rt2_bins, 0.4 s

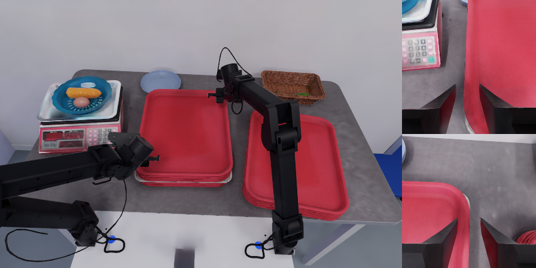R 552 -141 114, 62 3 -78, 6 -100 1, 34. L 244 186 119, 74 8 -67, 6 -100 -5, 34. Camera -273 -23 840, 65 -1 -76, 3 -100 4

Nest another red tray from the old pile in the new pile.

0 129 132 128 128 128 129 152 129 132 128 128 128 127 153
